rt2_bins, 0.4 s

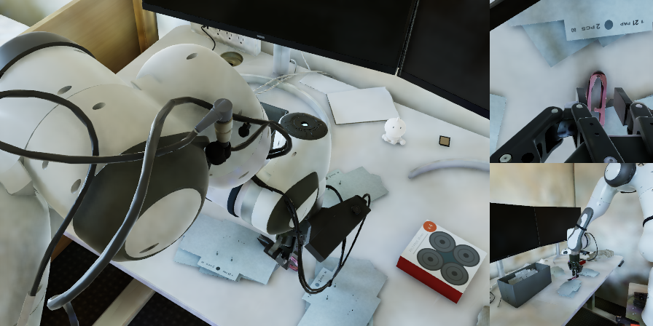R 481 -204 28, 0 0 -100, -94 34 0, 33. Camera -72 -336 915, 62 25 -74, 38 -93 0

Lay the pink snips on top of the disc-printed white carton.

0 128 128 122 128 128 128 160
